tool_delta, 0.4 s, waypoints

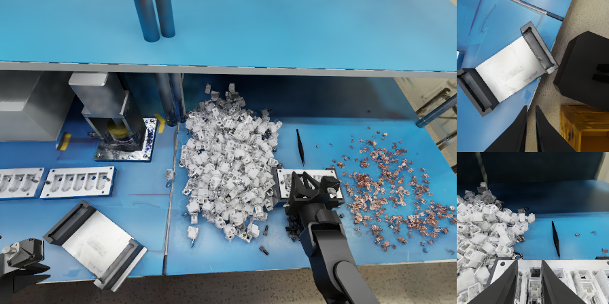R 218 474 216, -4 24 97, 100 4 4, 25. L -273 420 1, 31 94 14, 41 0 -91, 9. Camera 553, 7 86 51, 100 -8 0

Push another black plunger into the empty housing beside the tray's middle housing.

R502502499500500500501 L499500500500501500501
